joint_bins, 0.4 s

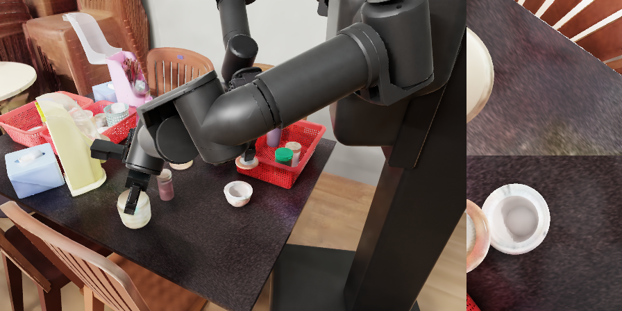R joints 83 -158 -54 -123 -154 12 -58, 240 -24 155, 0 0 -100, 50 -87 0, 14. L joints 107 153 74 -72 134 13 52, 538 126 72, 35 6 -94, 17 -99 0, 84. Camera 169 759 700, 12 -81 -57, -99 -14 0

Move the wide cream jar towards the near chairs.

140 108 127 159 129 134 136 0 128 128 128 128 128 128 128 170
